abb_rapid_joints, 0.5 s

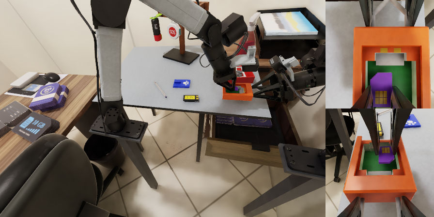R joints 0 101 37 -30 -66 -93, 221 -156 55, -3 91 -41, 100 3 -1, 40. L joints -54 110 73 -27 15 31, 228 -72 63, 3 -48 -87, -100 -3 -2, 20. Camera -241 4 438, 62 29 -73, 28 -95 -14
T_ROB_R: MoveAbsJ [0.5,100.6,37.0,-30.1,-65.5,-93.5], vmax, fine, tool0;
T_ROB_R: g_MoveTo 40.3;
T_ROB_L: MoveAbsJ [-53.6,110.4,72.8,-27.3,15.2,31.5], vmax, fine, tool0;
T_ROB_L: g_MoveTo 20.2;

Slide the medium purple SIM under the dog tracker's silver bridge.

T_ROB_R: g_MoveTo 0.0;
T_ROB_L: MoveAbsJ [-53.6,110.7,72.3,-27.2,15.6,31.7], vmax, fine, tool0;
T_ROB_L: g_MoveTo 14.4;
